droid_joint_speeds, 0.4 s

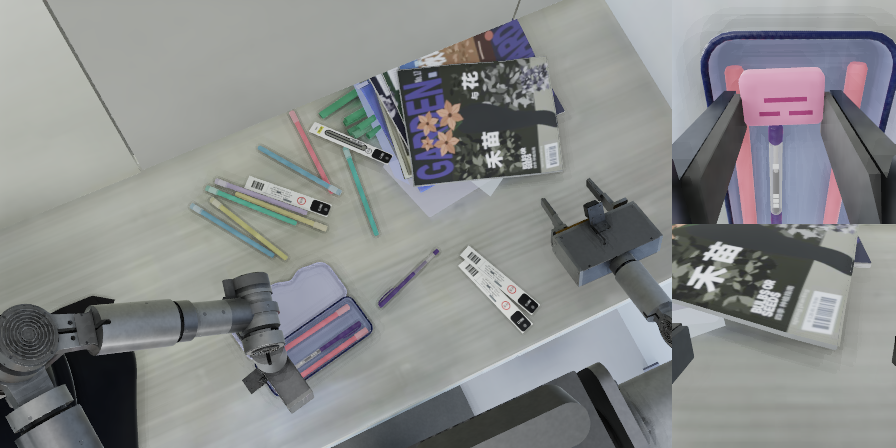R joints 60 -74 -77 -120 27 25 -7, 365 -417 77, 93 0 -38, 0 -100 1, 80. L joints -11 83 36 -109 91 -53 -21, 293 155 41, 1 -1 -100, 98 21 1, 27. Camera 55 158 1535, 28 -12 -95, -40 -91 0

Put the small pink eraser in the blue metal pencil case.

[0.00, 0.00, 0.00, 0.00, 0.00, 0.00, 0.00, 0.00, 0.04, 0.01, 0.04, 0.00, 0.07, 0.03, -0.02, 0.50]
